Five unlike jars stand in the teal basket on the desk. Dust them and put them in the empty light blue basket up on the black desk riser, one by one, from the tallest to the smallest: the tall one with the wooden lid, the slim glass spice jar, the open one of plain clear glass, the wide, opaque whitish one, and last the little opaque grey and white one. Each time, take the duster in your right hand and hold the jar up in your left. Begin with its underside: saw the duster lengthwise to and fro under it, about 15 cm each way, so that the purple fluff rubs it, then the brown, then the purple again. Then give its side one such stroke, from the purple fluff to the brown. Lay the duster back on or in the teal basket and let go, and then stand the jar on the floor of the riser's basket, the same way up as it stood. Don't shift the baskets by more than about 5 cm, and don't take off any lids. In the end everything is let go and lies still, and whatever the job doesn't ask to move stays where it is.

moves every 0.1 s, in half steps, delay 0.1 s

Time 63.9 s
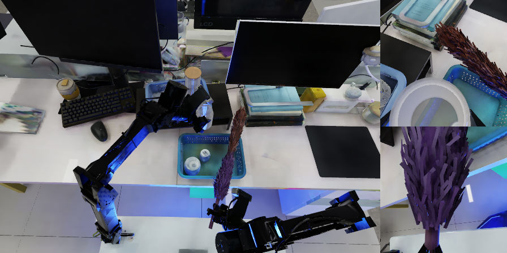C558 R526701295458566562576563484003 L514670371567562540553497415064

R516562523489500505498 L436504559501456502490
R512564521489498505498 L438502562503452501490
R507566517489498505498 L440502564503452501490
R501560512490498507498 L440504564503450501490
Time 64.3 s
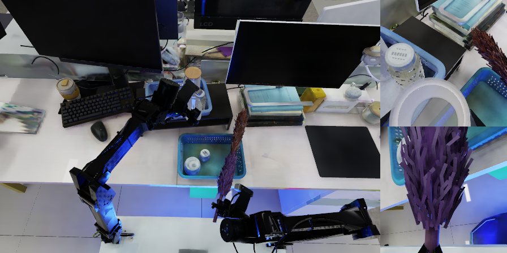C558 R531712301459568561576562482003 L504672379554563555573498432064

R497554507490498507498 L440506564503452501490
R494538502491498508498 L440510564503450501490
R492528498491498508498 L438510565502450503490
R491514497491500508498 L438504565504450502490
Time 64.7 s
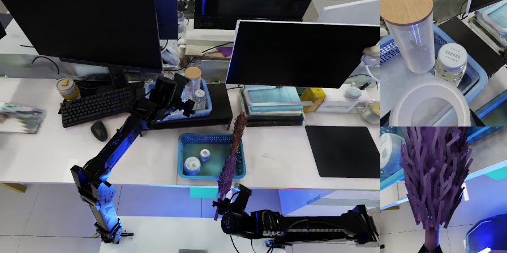C558 R532720303458568561576562483003 L495674389537564568589498454064

R491508494491500508498 L437504563504450502490
R492506491490500507498 L434508563503450501490
R493506493490500507498 L435508560501450502490
R493506493490500507536 L433510558502448503490
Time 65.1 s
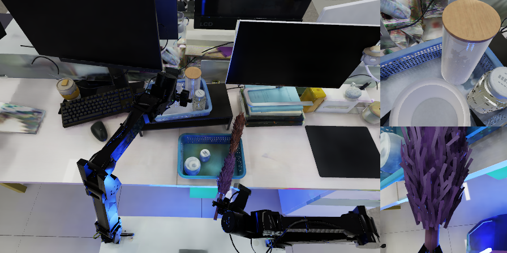C558 R532721303458568560576563482003 L486675399518563576598498479064

R493504493492500506536 L431514555501448504490
R494506492492500506526 L433528551501448504490
R497506492492500503506 L435538547501448504490
R504496488494500502500 L445552540501452504490
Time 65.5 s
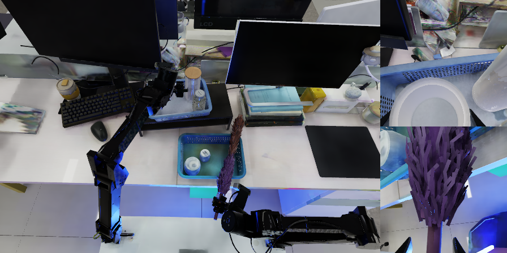C558 R531721303457568559575564481037 L478678407499563577600499503064

R511488485494500502500 L456554531502460503490
R511486488 L465536520503470505490
R516482484496500501500 L471522515505478504490
R519478482 L475516513505480504490
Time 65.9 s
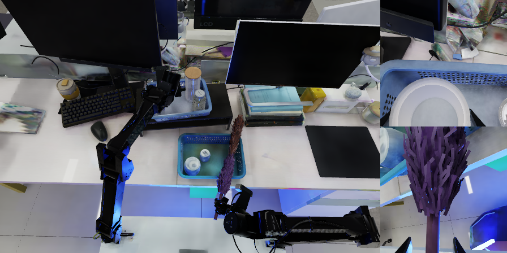C558 R533719300455570556574564479038 L474688412484564575598499522064

R520478484496500501500 L478516510503482505490
R519482489 L479518508503484508490
R516486491 L479512505505488507490
R511490495499502498500 L479504505505490507490
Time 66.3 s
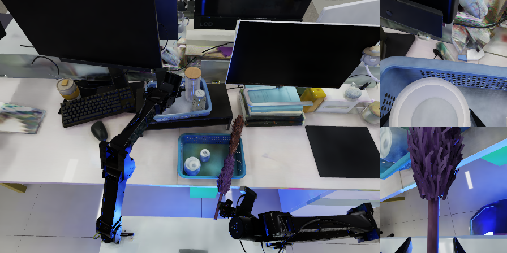C558 R535715297454571554573565478038 L473692413481564574597499526064

R510490498 L479500505503490505490
R509488496 L480496506505488507490
R511488495500500500500 L480498506505488507490
R513488494 L479504505503488508490
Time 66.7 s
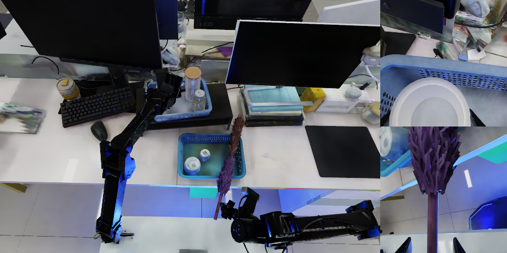C558 R536713295454571553573564477038 L473692413479564574596499528064

R510490498500502500500 L481504504502490506490
R507494500 L481500504503490505490
R505496504 L480498502503490505490
R502496503 L482496503503492508490
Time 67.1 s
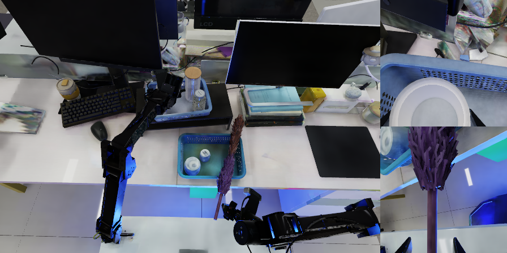C558 R537712294454571552573565476038 L473693413479564574596498529064

R502496503 L481496504503492508490
R502498503 L480496502503492508490
L484498501503494505490
L491500501502496503515
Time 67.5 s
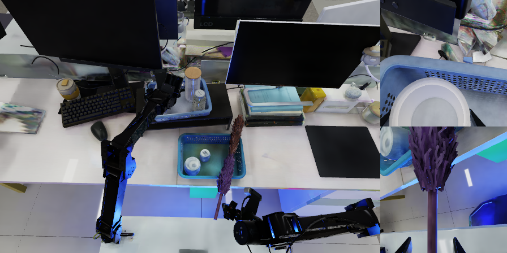C558 R537712295454571553573565477038 L471693413476563574595500531064

L496498501501498502515
L497496499500498500513
hold
L501508497
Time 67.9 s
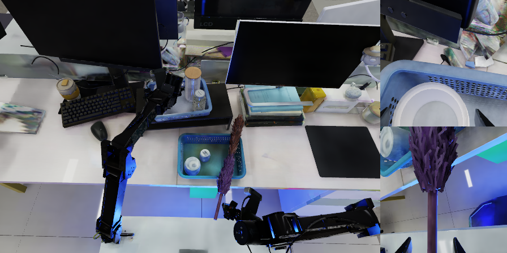C558 R538712295454571553573564477038 L471692414474561575595500532077

L502508496
L503508498
L502506499
L502504499
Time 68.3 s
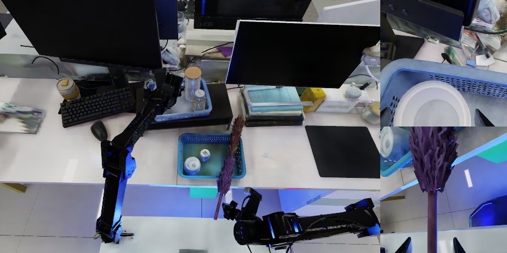C558 R538712295454571553573564477038 L471692413474562574595501532077

L502504499
hold
hold
L502490499498506501500
L502478496498510501500
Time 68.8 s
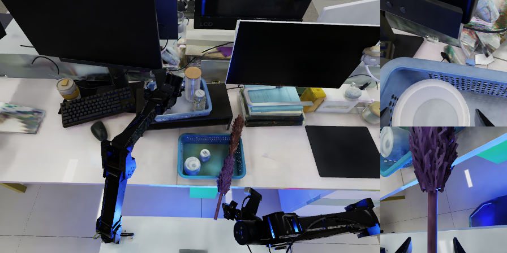C558 R538712295454571553573564477038 L471692413475562574595501531077

L505450487499522503500
L507426478499532503500
L512426465501540504500
L516448457497544507500
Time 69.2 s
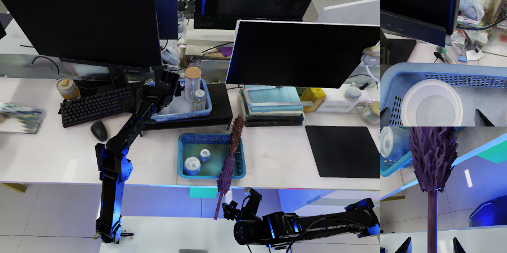C558 R538712295454571553573564477038 L472683410487563576599501515077

L520478452495544506500
L523492450496544505500
L526498446498544504500
L526496446499546503500
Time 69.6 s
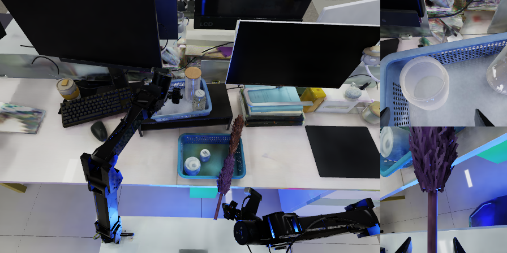C558 R538712295454571553573564477038 L475682401503567574600504492077

R496506505 L526498446501546502500
R492512510 L524500447501544504500
R482526520 L527500447501544504500
R473540524 L527500445499546503500
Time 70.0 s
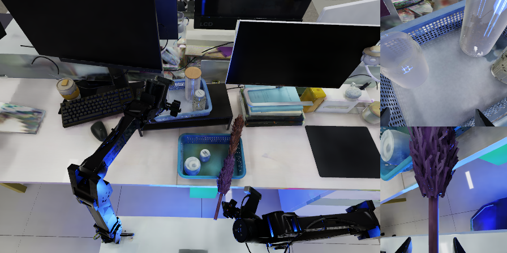C558 R537714298455571555572565476038 L479684389523570568593505463077

R470540523497492499500 L526502443499546503500
R469532519497492502500 L525504441499546503500
R476522512497492502500 L525508441498546504500
R483516507498494501500 L524508440498546504500
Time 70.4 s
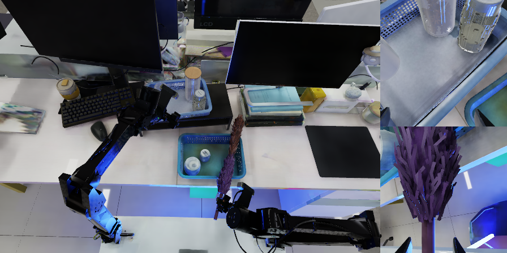C558 R533720302455572553573564476038 L483685379539572558579505439077

R490510502498496501462 L524508437498546504500
R493506497498496501462 L524506437497546502500
R495504496498496501476 L524508437497546502500
R497504495498496501494 L526510436497546502500
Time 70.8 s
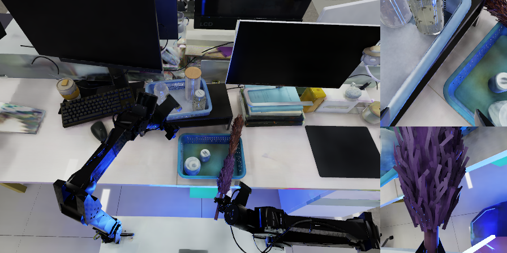C558 R532721303455571553573564476003 L487687368551574543560504420077

R497504495 L525510434497546502500
R497504495 L525508434497546502500
R497504495 L524508432497548502500
R497504495 L524510432497548502500
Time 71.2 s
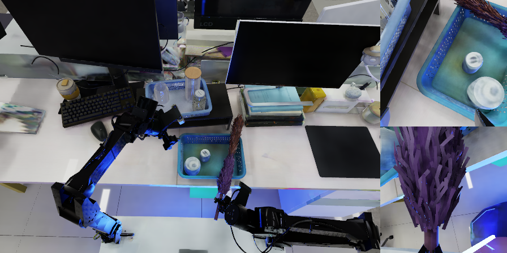C558 R532721303454571553573564477003 L490689359558576529541503409077

R492490503497500499498 L524516437496546501500
R487478509 L525522441494546502500
R480456521500504500498 L521534454494542502500
R477440530503508501497 L519542465496538501500
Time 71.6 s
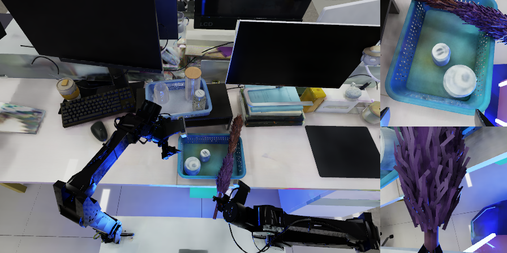C558 R529718304454573551573564475003 L494693348561579508513500401077

R480436538507512500497 L518538473497532499500
R485442537508512497497 L516536481497528499500
R491450533507512495497 L513532486496522498500
R492454530508512497497 L510530490496518498500
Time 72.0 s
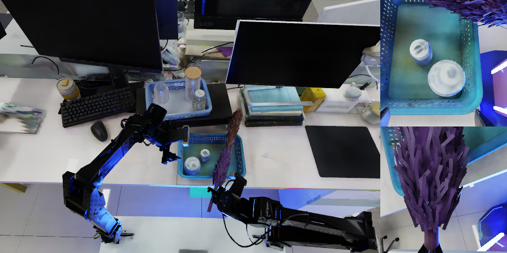C558 R525708309457573553572564471003 L496701346560580498497499400077

R495462528510510498497 L509522492498514497500
R498468526509510499498 L510518493498512497500
R502470523508510497498 L510512493498510497500
R504478519508508497498 L508506494498508497500
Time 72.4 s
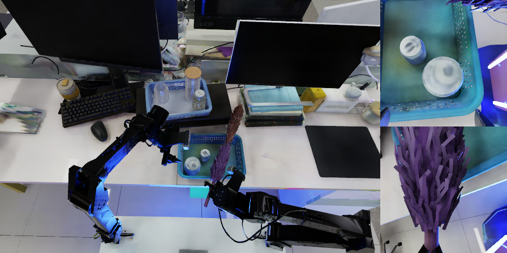C558 R522704311458572555571564470003 L496705345559580493491498400077

R505482518508508497498 L508506494498508497500
R505480518508508497498 L508508494498508497500
R504476519509508499498 L510510493497508495500
R505476521509510499498 L510510493497508495500
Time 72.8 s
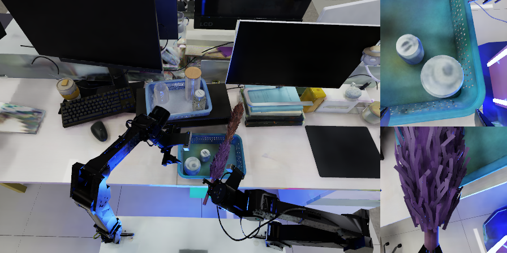C558 R522702312459573555571564469003 L497707345559580491488498401077

R505478521509510499498 L510510493498508497500
R507482517509508499498 L507504493499506496500
R509486516509508499498 L505500494499504496500
R510488515508506497498 L505498497
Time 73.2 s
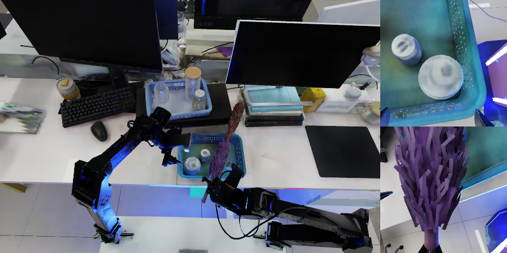C558 R521700313459572556571564469003 L497709345559580490486497401077

R509488513508506497498 L507496495
R509490513508506497498 L507496495
R508490512509506499498 L505496497
R507492510506504498498 L502498496
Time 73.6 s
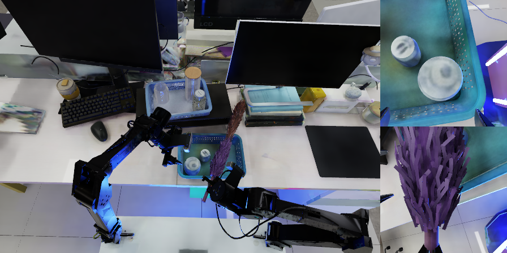C558 R522700314461572558571564469003 L498708345560580489485497401077

R503494505
R501496502
hold
hold
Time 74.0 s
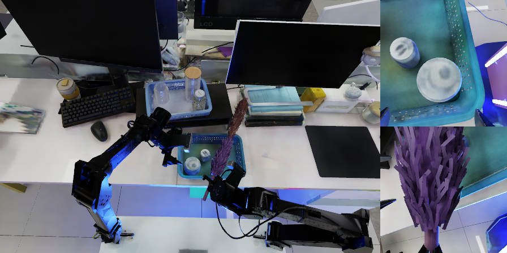C558 R522699315462571559570564469003 L498708345560579489485497401077

hold
L506508498
L512516496500504500500
L524532496500506500500
L534548496500506500500
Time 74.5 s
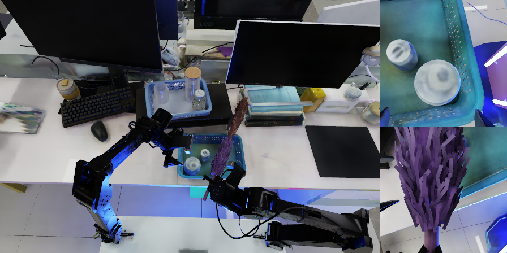C558 R522699315462571559571564469003 L500711344560579488483498402077

L538558495498506501500
L538558498
L532554500500502500500
L527550503
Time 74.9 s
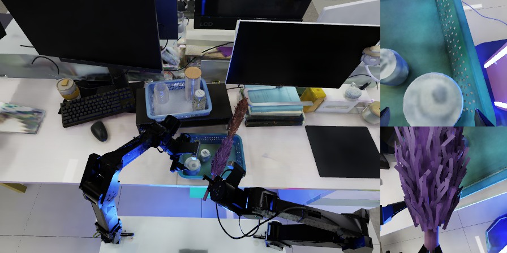C558 R522699315462571559571564469003 L506720342560579484478497402077

L519536506
L513526505
L506514505
L501510504
